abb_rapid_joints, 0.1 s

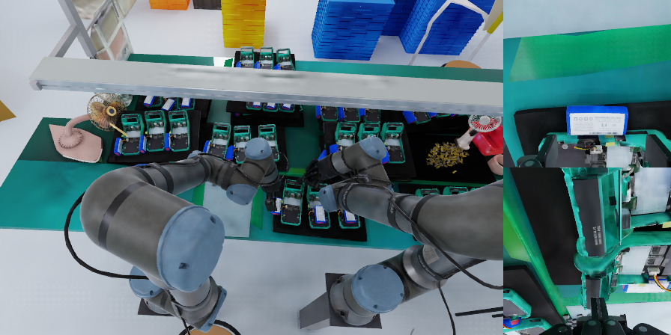R joints -67 -92 -140 -17 120 125, 391 -138 103, 6 56 -82, -99 11 0, 0. L joints -112 -94 -130 -41 75 -107, 322 -44 68, -2 -25 -97, 99 -11 1, 79. Camera -159 47 1005, 55 1 -83, 5 -100 3
T_ROB_R: MoveAbsJ [-67.2,-91.8,-140.5,-17.2,120.4,125.3], vmax, fine, tool0;
T_ROB_R: g_MoveTo 0.0;
T_ROB_L: MoveAbsJ [-112.4,-94.5,-130.4,-41.1,74.5,-106.5], vmax, fine, tool0;
T_ROB_L: g_MoveTo 78.6;

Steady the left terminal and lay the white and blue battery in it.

T_ROB_L: MoveAbsJ [-112.5,-95.2,-130.5,-40.4,73.9,-107.4], vmax, fine, tool0;
